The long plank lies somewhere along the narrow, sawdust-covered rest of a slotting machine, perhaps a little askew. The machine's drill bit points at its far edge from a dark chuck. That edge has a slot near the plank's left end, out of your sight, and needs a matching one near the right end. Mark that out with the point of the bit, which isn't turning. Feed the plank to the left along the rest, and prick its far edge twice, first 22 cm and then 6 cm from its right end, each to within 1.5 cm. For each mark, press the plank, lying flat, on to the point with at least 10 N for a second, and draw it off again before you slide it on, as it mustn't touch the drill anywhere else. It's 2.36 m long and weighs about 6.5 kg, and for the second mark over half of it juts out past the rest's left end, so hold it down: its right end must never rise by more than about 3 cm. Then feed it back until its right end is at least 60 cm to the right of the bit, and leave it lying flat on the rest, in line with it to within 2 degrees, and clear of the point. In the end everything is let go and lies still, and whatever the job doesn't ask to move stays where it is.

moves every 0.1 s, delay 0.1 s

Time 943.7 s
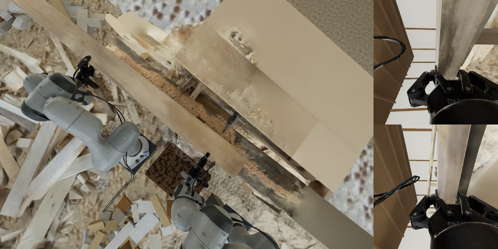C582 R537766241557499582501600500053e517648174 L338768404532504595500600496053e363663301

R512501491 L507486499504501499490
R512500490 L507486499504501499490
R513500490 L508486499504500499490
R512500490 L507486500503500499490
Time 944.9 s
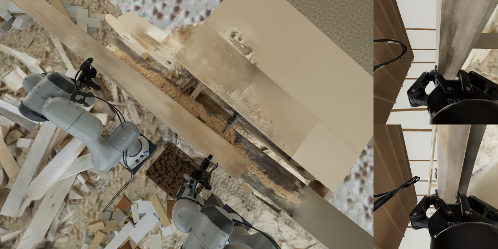C582 R542766237557499582501600500053e517647174 L342768401532503595500600496053e364660300

R512500491 L508487500503501499490
R512500491 L508486500504500499490
R512500491 L508486500504500499490
R512500490 L508486500504501499490
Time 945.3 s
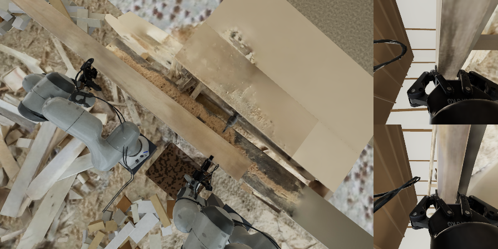C582 R543766236557499582501600500053e517647174 L343768400532504595500600496053e364659300

R511500491 L508486501504501499490
R511500491 L508486501504501499490
R512500490 L508487500504501499490
R512500490 L509487500503501499490
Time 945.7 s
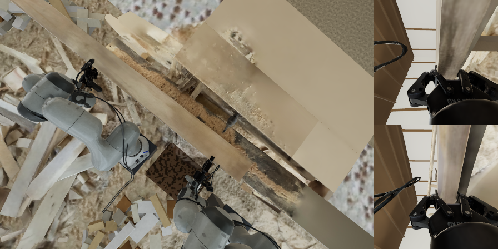C582 R544766235557499582501600500053e517647174 L344768399532503595500600496053e364659300

R512500490 L508487500503501499490
R512499490 L508487500503501499490
R512499490 L508486500504501499490
R512499490 L508486500504501499490
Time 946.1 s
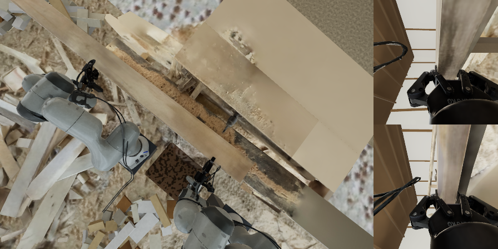C582 R546765234557499582501600500053e518646173 L346768398532504595500600496053e364658300

R512500490 L509487500504501499490
R512500490 L508487500504501500490
R512500491 L508487500503501500490
R512499491 L509487500503500499490
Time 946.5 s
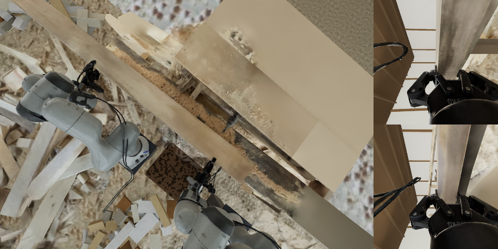C582 R547766233557500582501600500053e518646173 L347768397532503595500600496053e364657299

R512499490 L509487500503500499490
R512499491 L508487501504501499490
R511499491 L508487501504501499490
R512499491 L508487501504501499490
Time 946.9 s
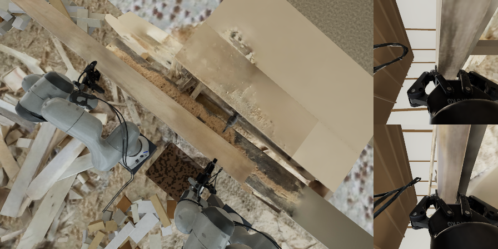C582 R548766232557500582501600500053e518646173 L349768396532504595500600496053e365656299

R513499490 L509487500504501499490
R513499490 L509487500503501499490
R512499490 L509487500503501499490
R512499490 L509487500503501499490
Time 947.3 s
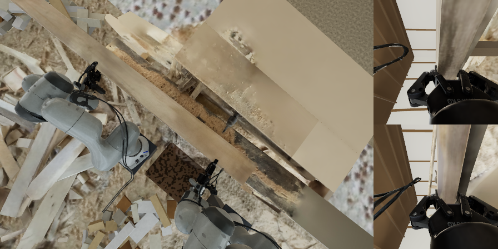C582 R550765230557500582501600500053e518646173 L350768395532503595500600496053e365656299

R512499490 L508487500504501499490
R512499490 L508487501504501499490
R507499493 L506487502504501499490
R503499496 L503487503503501499490
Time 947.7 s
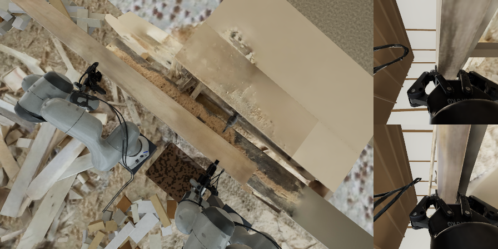C582 R551766229557500582501600500053e518646173 L351768394532503595500600496053e365655299

R503501496 L503490504503501499490
R502503497 L502493504503501499490
R502505497 L502496504503501499490
R502505497 L502498505503500499490
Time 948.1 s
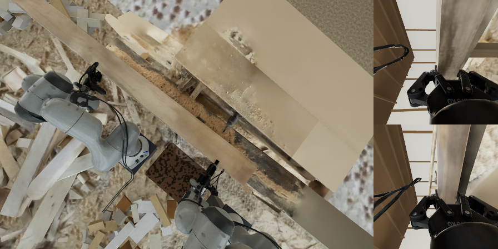C582 R551766229558499582500600500053e517647173 L351768394533503594500600497053e365656299

R502504498 L501500505
R502501498 L501500505
R502500498 L501500505
R502500498 L501500505
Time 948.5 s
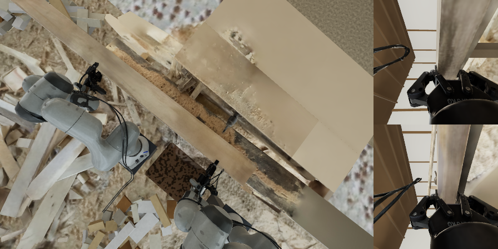C582 R551767229558499582500600501053e517648174 L351768394533501594501600498053e364657299

R502500498 L501500505
R502500498 L501500505
R502500498 L501500505
R502500498 L501500505
R502500498 L501500505
R502500498 L501500505
R502500498 L501500505
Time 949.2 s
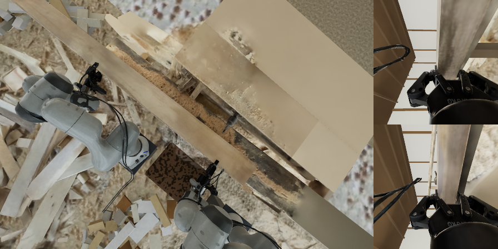C582 R551767229558499581501600500053e517648174 L351768394533501594501600499053e364657299

R502500498 L501500505
R502500498 L501500505
R502500498 L501500505
R502501498 L501500505
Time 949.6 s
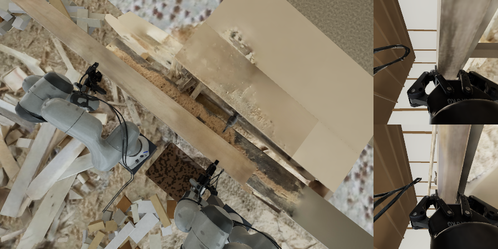C582 R551767229558500581501600500053e517648174 L351768394533501594501600499053e364657299

R502501498 L501500505
R502501498500500500522 L501500505501500500523
R502501498500500500522 L501500505501500500523
R502501498500500500522 L501500505501500500523
R500501500501500501514 L499502502500500501515
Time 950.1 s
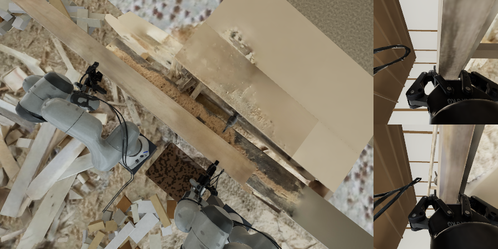C582 R552766228559499581503600500070e517647174 L352767395533500594501600500070e364657299

R496504502500499502505 L498502499500499501506
R498503502
R499503502
R499503502
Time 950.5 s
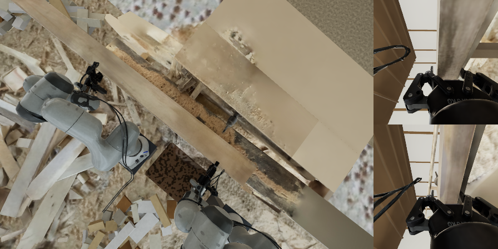C582 R552767228558499581502600500075e517647174 L352768395533500595501600500076e364658299

R499503502
R499503502
R499503502
R499502501
R489502505 L494499500
R479501509 L488499501
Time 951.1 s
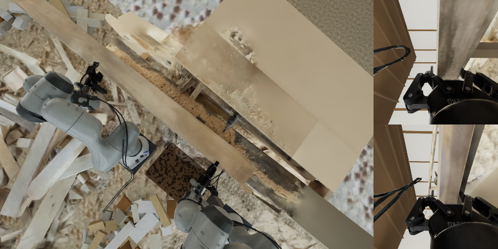C582 R551767229558500581501600500075e517647174 L352768395532500595500600500076e364658299

R471501516 L484500504
R472501519 L486501508
R473502522 L488501510
R473502523 L485501512
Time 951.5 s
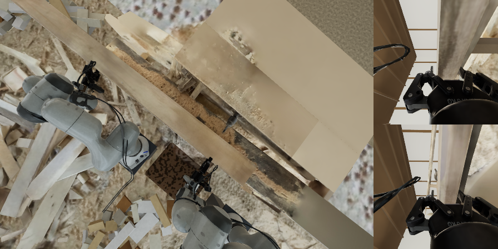C582 R539767237558500581501600500075e516649174 L345767398532499595501600500076e363660299

R473502523 L483502513
R472502522 L481502513
R482502514 L489502508
R482502514 L488501508
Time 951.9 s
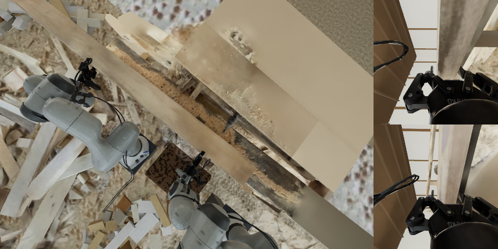C582 R528767246558500581501600500075e515651175 L339767403532499595501600500076e362664300

R478502518 L485501511
R470501525 L480501515
R482502515 L488502509
R483503513 L489502508
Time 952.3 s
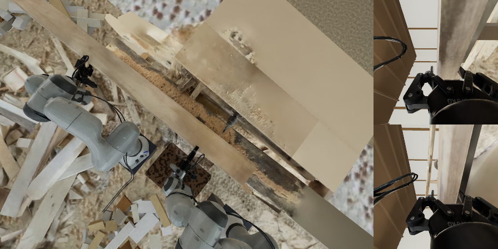C582 R520767253558500581501600500075e514654176 L333767407532499595501600500076e361668301

R477502517 L485501510
R469501525 L480501514
R481502515 L488502509
R483503513500499500500 L488502509
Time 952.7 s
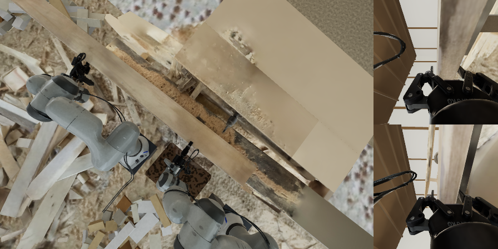C582 R511767260558500581501600500075e513658177 L327767411532499595501600500076e360671302

R477501517500497500500 L484501511
R469500524500497500500 L479501515
R482502515 L489502509
R483503513501494500500 L490502508
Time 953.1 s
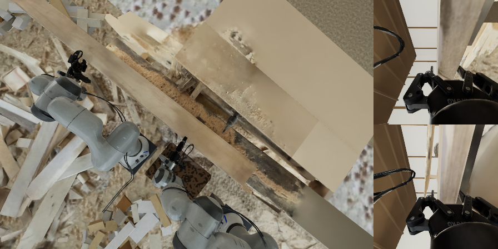C582 R502767268556500583501600499075e512661178 L320768416532499595501600501076e360677303

R480501515501489500500 L488500509
R479501517500489500500 L484500511
R485501512500493500500 L490502508
R488501510500494500500 L494502506
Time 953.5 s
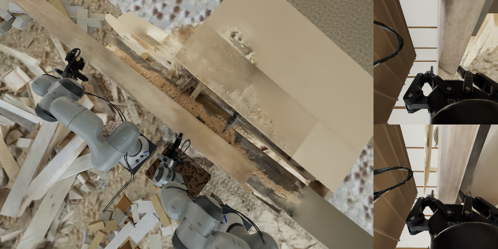C582 R495767274544499590501600500075e511663178 L316767419532499595501600501076e360682304

R489501509500495500500 L496501506
R492501509500495500500 L496501506
R493501507500496501500 L497502505
R494502506500497501500 L497501504
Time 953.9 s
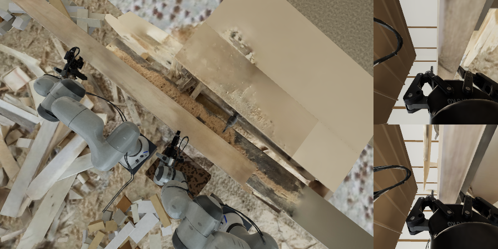C582 R491768278538499593501600500075e512663179 L314768421532499595501600500076e360684304

R495501506500497500500 L497501504
R494501506500497500500 L497501504
R494502505500497500500 L498501504
R495502504 L499501502
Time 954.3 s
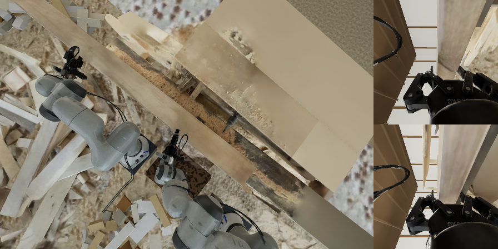C582 R489768280534500594501600500075e512663179 L313768423532499595501600501076e360686304

R497501502500499500460 L499501501499501500460
R499501500500500500460 L500501500499501500460
R499501500500500500460 L500500500499501500460
R499501500500500500460 L500500500499501500460
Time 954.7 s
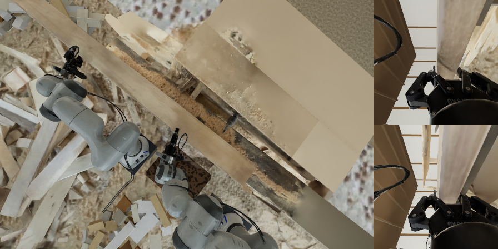C582 R489768280534500594501600500053e512663179 L313768423532499595501600500053e360687304

R499499500500500500460 L500501500499500500460
R499499500500500500460 L500501500499500500460
R499499500500500500460 L500501500499500500460
R499499500
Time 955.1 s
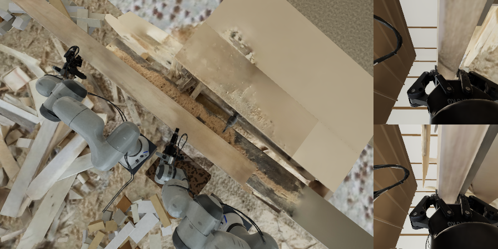C582 R489768280534500594501600500053e512663179 L313768423532499595501600500053e360687304

R499499500
R500499500
R500499500
R499499500
R499499500
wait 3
R500497500 L500497501
R501495501 L501494501
R502493500 L502492500
R503492499 L503489500
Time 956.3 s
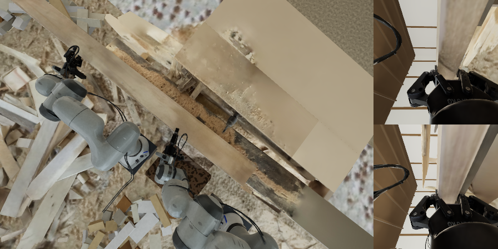C582 R489768280533501594501600499053e512663179 L313768423532502595501600498053e360685305

R504492498 L503488499
R505493497 L504487498
R505494496 L505487498503502500490
R505494496 L505486498503502500490
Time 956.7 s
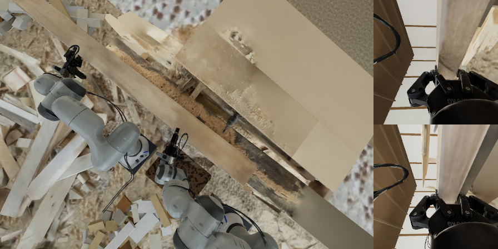C582 R490767280533502594501600498053e513661179 L313768422531503595501600496053e360683305

R505494496 L505486498503502500490
R506493496 L506486498504502500490
R507493495 L507486498504502500490
R507493495 L507486498504502499490
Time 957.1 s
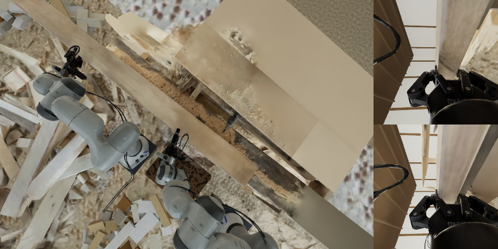C582 R491767279533502594501600498053e513660179 L314768421532504595500600496053e360682305

R507493495 L507486498504501500490
R507493496 L507485498504501499490
R507493496 L507485499504501499490
R507492496 L507486499504502499490
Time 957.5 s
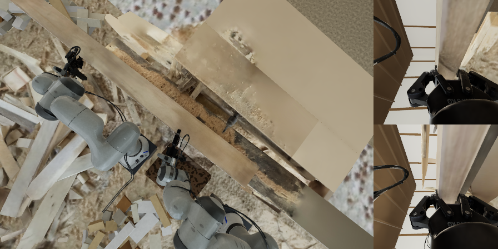C582 R492768278533502594500600498053e513660179 L316768420531504595500600495053e361680305

R507492496 L507486499505502499490
R507492495 L508485499505502499490
R508492495 L509485498505501499490
R508492495503501499490 L509486498504501499490
